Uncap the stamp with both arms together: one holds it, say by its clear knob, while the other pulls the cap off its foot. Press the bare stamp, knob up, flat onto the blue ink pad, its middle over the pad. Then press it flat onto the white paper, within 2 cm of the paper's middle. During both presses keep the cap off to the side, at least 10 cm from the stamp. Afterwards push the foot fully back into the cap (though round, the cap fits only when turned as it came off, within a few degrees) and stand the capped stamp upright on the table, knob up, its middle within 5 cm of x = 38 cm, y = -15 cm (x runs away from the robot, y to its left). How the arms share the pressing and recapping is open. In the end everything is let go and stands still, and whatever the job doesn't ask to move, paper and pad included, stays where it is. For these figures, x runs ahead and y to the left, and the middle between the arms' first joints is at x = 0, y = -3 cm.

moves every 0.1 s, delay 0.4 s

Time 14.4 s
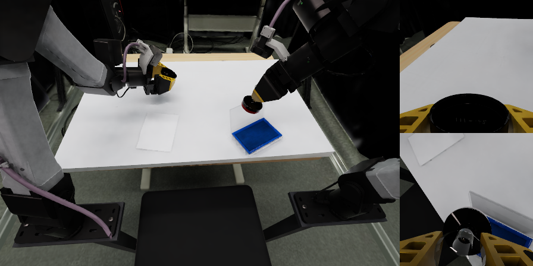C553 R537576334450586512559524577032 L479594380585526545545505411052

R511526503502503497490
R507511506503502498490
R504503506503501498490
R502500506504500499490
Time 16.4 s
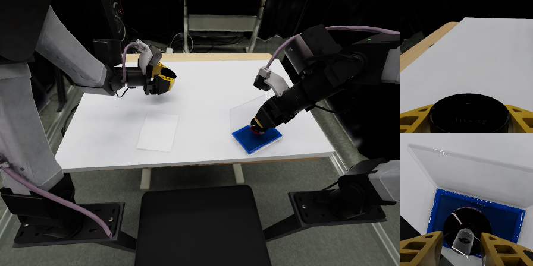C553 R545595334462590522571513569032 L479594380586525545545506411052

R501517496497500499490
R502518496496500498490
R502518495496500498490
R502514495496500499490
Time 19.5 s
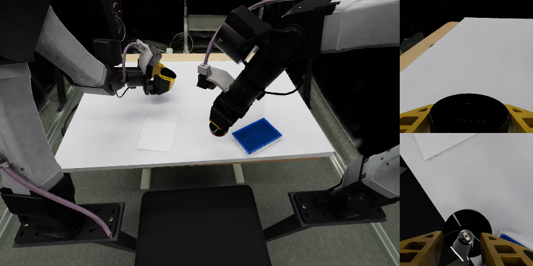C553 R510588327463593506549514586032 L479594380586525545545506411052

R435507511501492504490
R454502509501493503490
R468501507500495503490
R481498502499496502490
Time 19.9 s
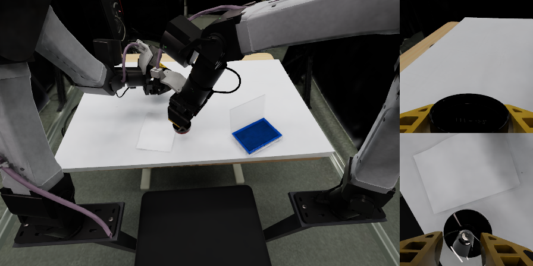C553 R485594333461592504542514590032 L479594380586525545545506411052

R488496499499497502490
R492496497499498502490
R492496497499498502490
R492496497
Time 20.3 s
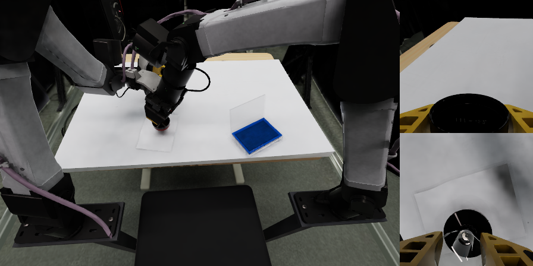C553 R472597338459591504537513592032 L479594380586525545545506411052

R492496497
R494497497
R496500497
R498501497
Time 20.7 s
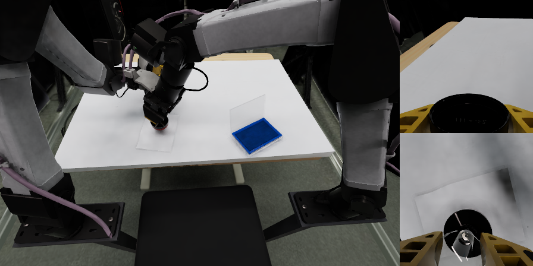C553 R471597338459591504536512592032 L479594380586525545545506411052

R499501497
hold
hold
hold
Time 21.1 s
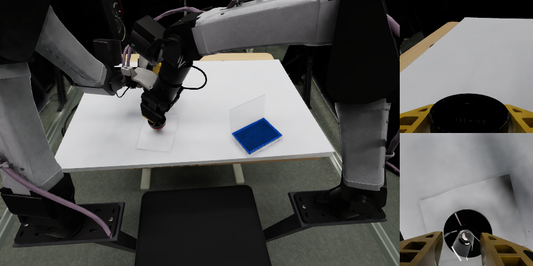C553 R470596338458591503535514593032 L479594380586525545545506411052

hold
R500508501499500499490
R500515501
R500521501499500498490
R501523501
R503522500
R505522498
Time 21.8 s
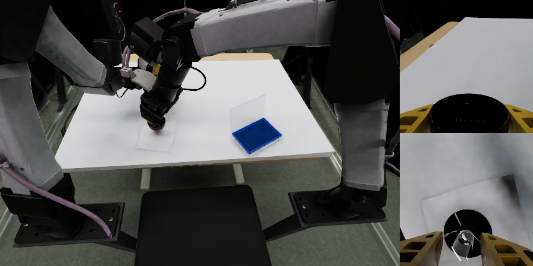C553 R469597337458591502534514593032 L479594380586525545545506411052

R507523497498500497490
R508524497498500497490
R507524497499500497490
R507523497499501497490
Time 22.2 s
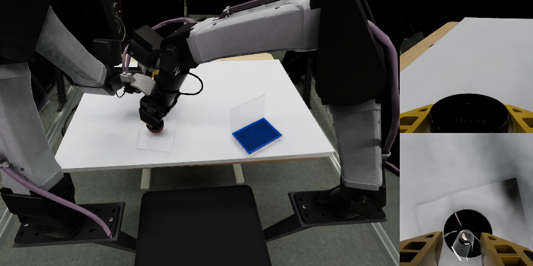C553 R468601338457590502534514593032 L479594380586525545545506411052

R508519498499501497490
R508516497499501497490
R507513498499501497490
R507512498499501497490
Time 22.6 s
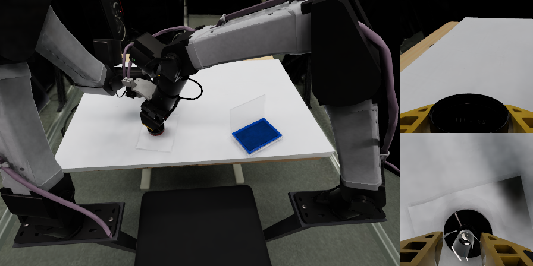C553 R468605338457590502534514593032 L479594380586525545545506411052

R507512498499501497490
R507512498
R507511498
R507511498
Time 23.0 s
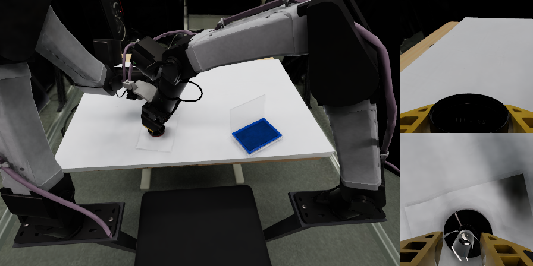C553 R468606338458591501534514593032 L479594380586525545545506411052

R507510498499500497490
R507510498499500497490
R507510498499500497490
R507510498499501497490
R507510498499501497490
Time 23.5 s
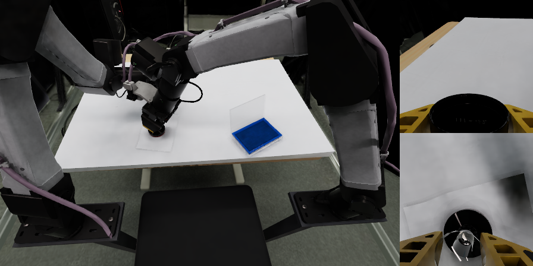C553 R468606338457590502534514593032 L479594380586525545545506411052

R507510498499500497490
R507510498499500497490
R507510498499500497490
R507510498499501497490
R502499500499500498490
R497488502500500500490
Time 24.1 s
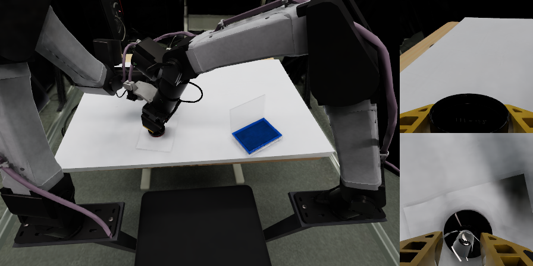C553 R468606338457590502534514593032 L479594380586525545545506411052

R495469505
R493451508
R498430518502500504490
R507417526503500506490
R521416534503500507490
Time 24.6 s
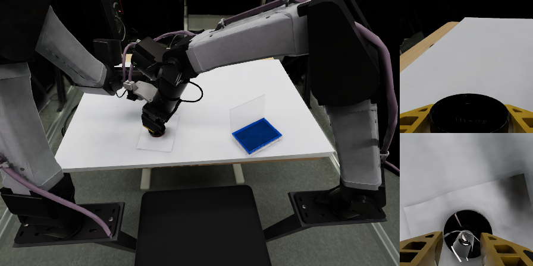C553 R469606337459591501534515593032 L479594380586525545545506411052

R531415544504500510490
R538425552502497522490
R542432555500494533490
R547446553497491538490
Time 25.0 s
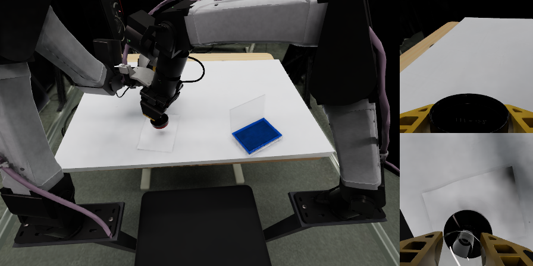C553 R473593338466594497535516592032 L479594380586525545545506411052

R548461547495489538490
R537471535495487535490
R527472525497486533490
R510479514500488526490
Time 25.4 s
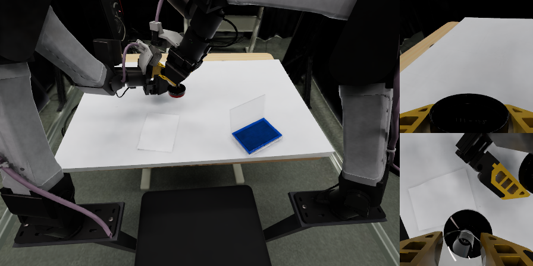C553 R487579358450587496535524591032 L479594380586525545545506411052

R498492505500490520490
R490499498500492513490 L508501495
R490503495500495509490 L515503489
R490505496500497506490 L523507482
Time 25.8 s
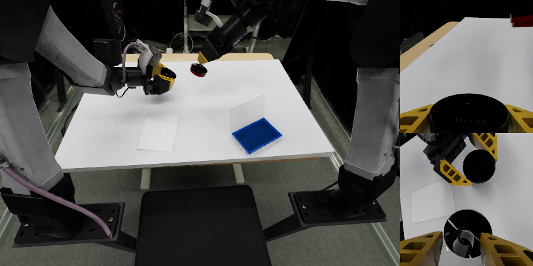C553 R502575374427568489523539589032 L479594380586525545545506411052

R490505494500498504490 L531512473497500500490
R491500495499498504490 L531511473496500500490
R495496496499499503490 L528510475496499500490
R497492498499499503490 L519503484497498500490
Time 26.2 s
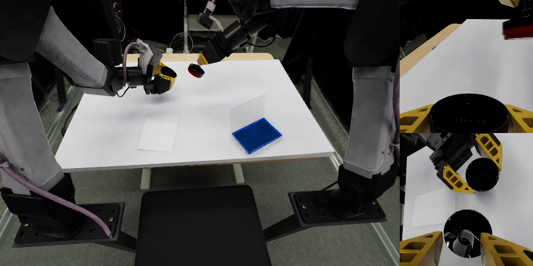C553 R500578375421560485513540591032 L480593380585524546545509411052

R497491499499500503490 L514499489497498500490
R497491499499499503490 L509493495
R497491499499499503490 L507489496
R497491499500499503490 L506488496
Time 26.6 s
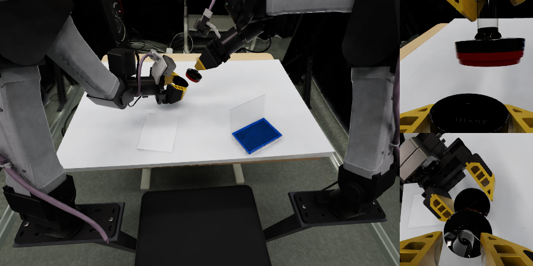C553 R499581373421559484512540591032 L490597372586525544544508410052

R498492500 L505486496
R498493501 L505486496
R499494501 L505486496
R499494502 L505486496
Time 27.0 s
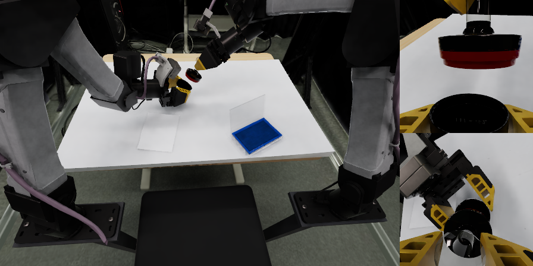C553 R498580373421558483511541591032 L492598372585528545545505411052

R499495502 L505487496
R500496501 L503490496
R500498501 L501497497
L500501497
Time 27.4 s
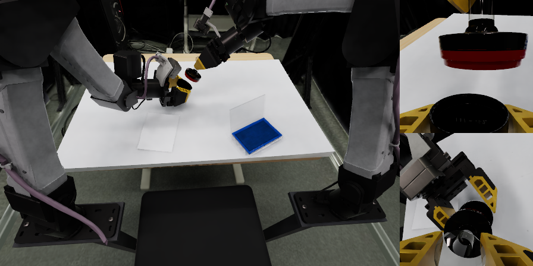C553 R498579373420557483510541590032 L492597372585527545546505411052

L500502498
hold
hold
hold
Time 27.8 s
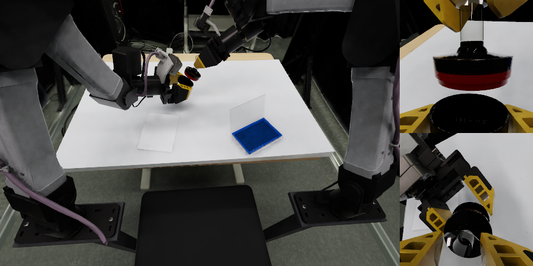C553 R498579373420557483510541591032 L493594371585526545545506411052

L502499502
L503499503
L504497504
L504495504
L504493505
L504491506
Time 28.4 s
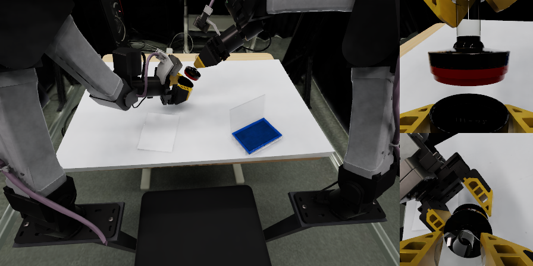C553 R498579373420557483510541591032 L493595371585526545545506411052

L504489507
L504488508
L505487508
L505486508503500499490
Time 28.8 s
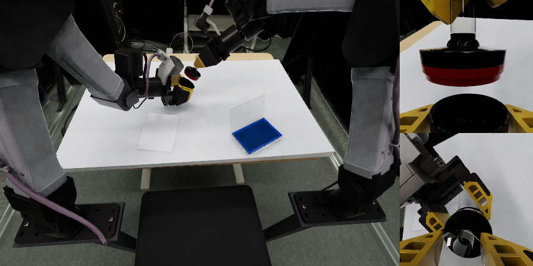C553 R498579373420557483510541591032 L494595370585528544545504411052

L505487508503500499490
L504487509503500499490
L503489509
L503489508
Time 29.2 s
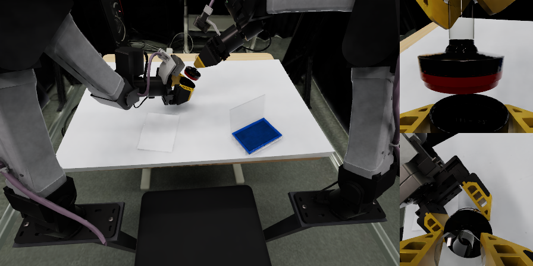C553 R498579373420557483510541591032 L495594370585528544545504411052

L503490507
L503490507
L502491507
L502491507
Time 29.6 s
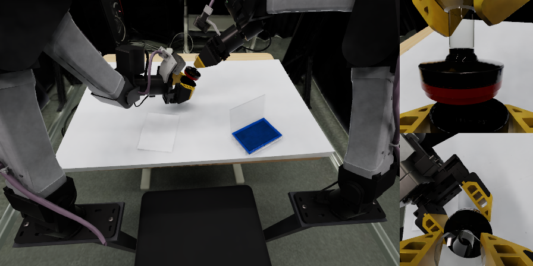C553 R498579373420557483510541591032 L495594370585528544545504411052

L502492506
L501494504
L501495502
hold
hold
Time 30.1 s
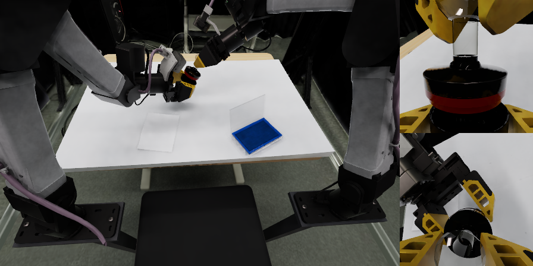C553 R498578373420557483510541591032 L495592372585527545546505411052

hold
L501497500
L502495501
L504493501
L505490502
L506489502
L506488502
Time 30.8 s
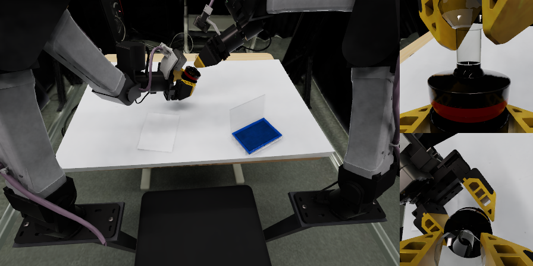C553 R498578373420557483510541591032 L496592372585527545545505411052

L505489502
L505489502
L505489502
L505490502
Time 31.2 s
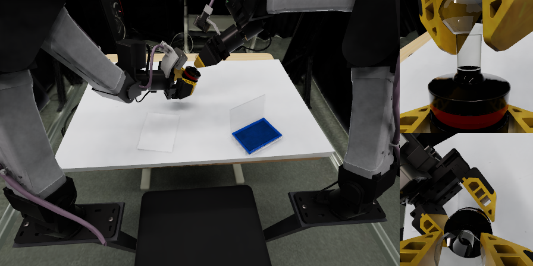C553 R498578373420557483511541590032 L496591372585528545545505411052

L505490502
L504490501
R499501498 L504491501
R499501498 L503492501
R499501498 L503494501
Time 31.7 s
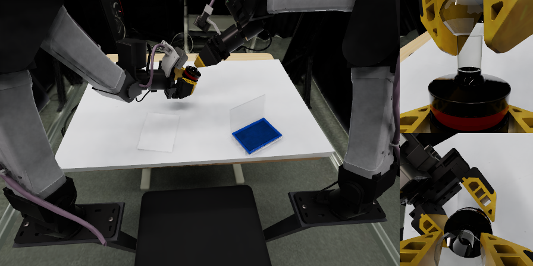C553 R498578374419557484511541591032 L497591372585528545546504411052

R499502498 L502495500
R499502498 L502496500
R499502498 L501497500
R499503498
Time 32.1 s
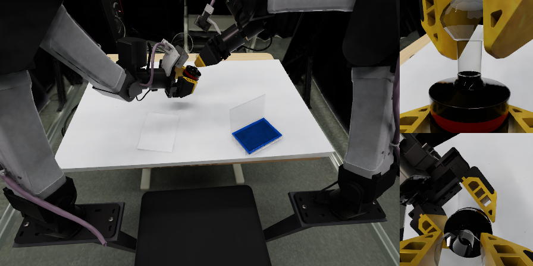C553 R498578374419556483510541591032 L497590373585528545546505411052

R499503499
R499503499
R499503499 L499502499
R499503499 L498504499
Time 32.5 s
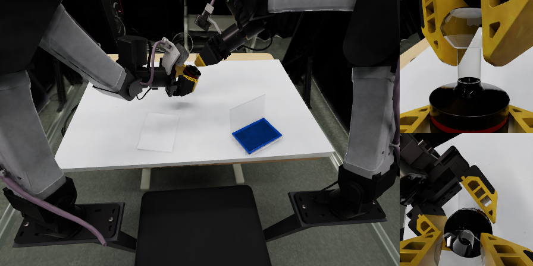C553 R498578374419556483510541591032 L497588373585527545545506411052

R500503499 L498504499500500500526
R499504499 L498504498499500500526
R500504499 L498506498498500500521
R505500505 L495517496495499502500
R517501511498503501490 L483522492493498503500
R525502513498503501490 L473521489493498503500
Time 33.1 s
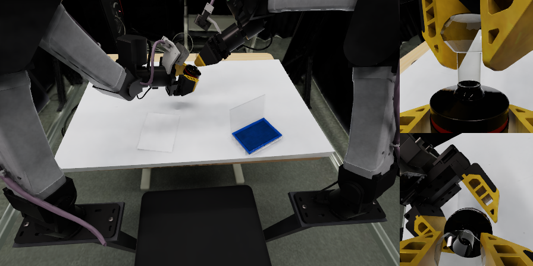C553 R498578373420557483509540591032 L498586373586524546545508411066

R532506512498508496490 L463518482493499503500
R532509509499512492490 L454516481494498503500
R534510503500518486490 L460517481495499504500
R537502503503524482490 L468519482495500504500
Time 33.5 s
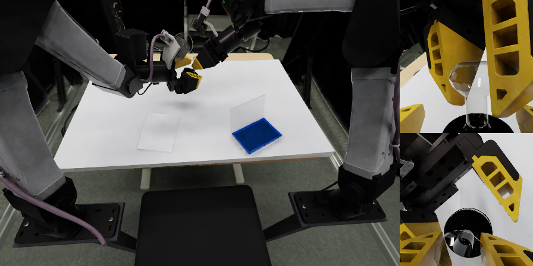C553 R498579372421558483509539591032 L499582373587521545544509411077

R541498504504528480490 L480522485495501503500
R543502506504531478490 L486524488495500503500
R544509506502532477490 L490525490494499503500
R544513506502533476490 L491525491494499503500
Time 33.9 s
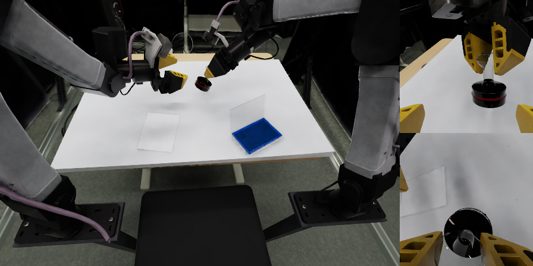C553 R509588373428569491527539588032 L487579370586522546545508411077

R537513507503529480490 L490524492494498503500
R529511507504525483490 L490524492494498503500
R521513506503518490490 L492520495495498502500
R515516506503512495490 L495513498497499502500
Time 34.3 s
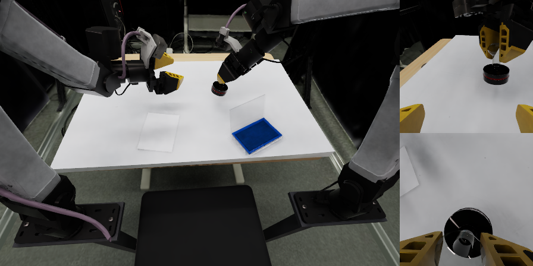C553 R521592372444583508554529579032 L486579369587521545544509411077

R510512505503507498490 L498509499
R506508504502505499490 L499507500
R505507504501504500490 L499505500
R504507503501504500490 L499505500
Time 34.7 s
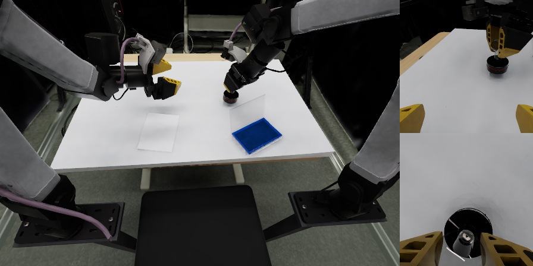C553 R529601372463591519573516566032 L484583367586524545545507411077

R504506503500504500490 L499505500
R504504503499504500490 L500504500
R504503502499504500490 L500504500
R504503502499503500490 L500503501
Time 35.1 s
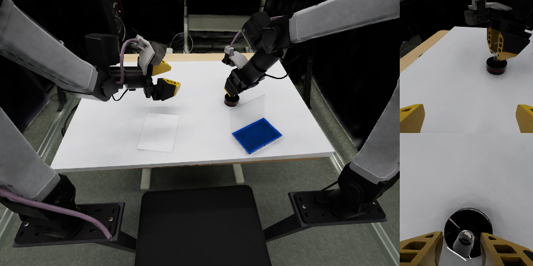C553 R530604373463590522574514566032 L484584366586525545544507411077

R504503502499503500490
R504503502499503500490
R503503502499503500490
R502503501
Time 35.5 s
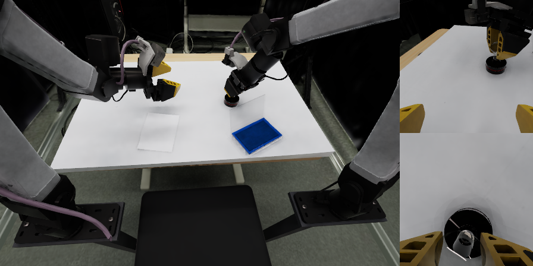C553 R530604373463590522574514566032 L484585366586526544544506411077

R501503501
R501503500
R501503500
R501503500
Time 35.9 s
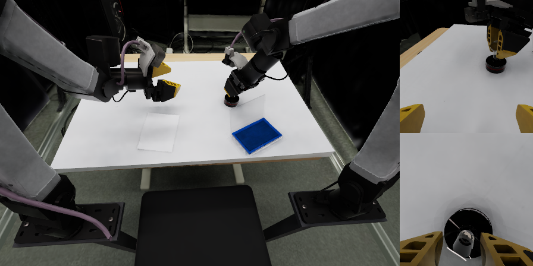C553 R530604373463590522575515565032 L483585366586526544545506411077

R501503500
R501503500
R501503500
R501503500
R501503500
R501502500
R501501500500500499518
R500499500500500499518
R500499500500500499515
R499492500
R501480498
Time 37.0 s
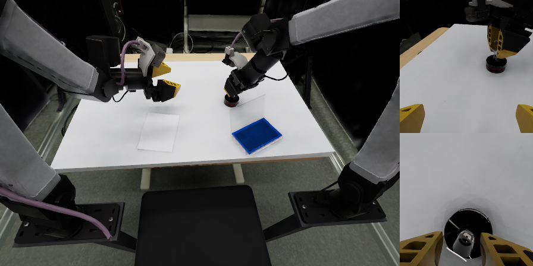C553 R530604373463590522575515564032 L483585366586526545545506411077

R505471496
R509458493502499502500
R510443495505499504500
R505438501509499505500
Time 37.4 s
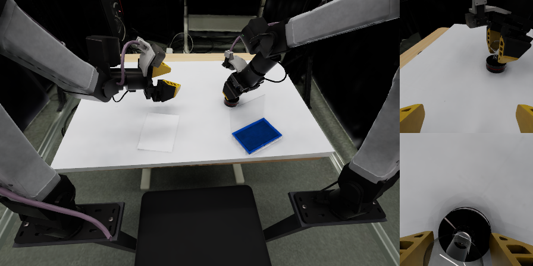C553 R531607373466592521576514563048 L483585366586526545545506411077

R500441505510498506500
R496453507509497506500
R495461508509497506500
R494463508509497506500
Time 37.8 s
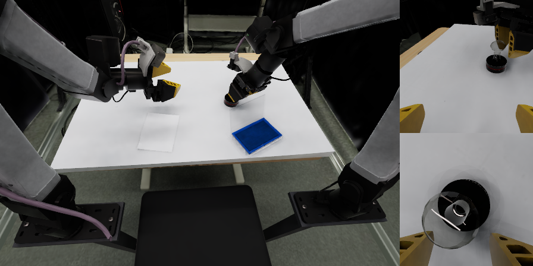C553 R536604368469594515578516561048 L483585366586526545545506411077

R493464507508497506500
R493464507508498506500
R492464507508498506500
R493467507508498505500
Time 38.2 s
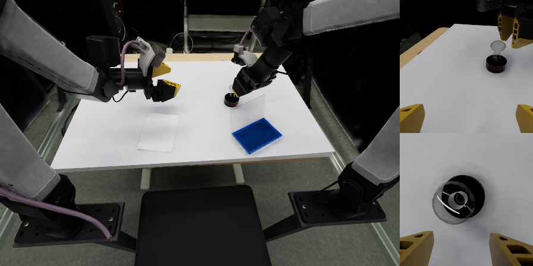C553 R537600367469594516578515561048 L483585366586526545545506411077

R495478504505498504500
R498492500
hold
R500502499
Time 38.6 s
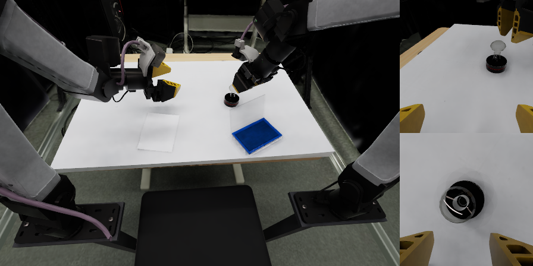C553 R536593369465591521577514563048 L483585366586526545545506411077

R501502499
hold
hold
hold
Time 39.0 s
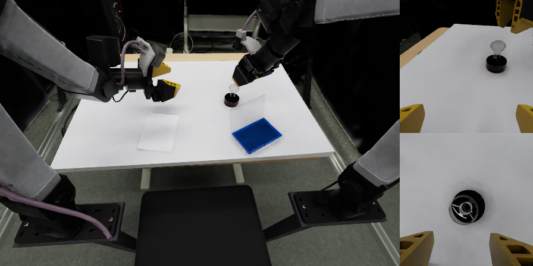C553 R535590370463590522575515564048 L483585366586526545545506411077

hold
hold
hold
hold
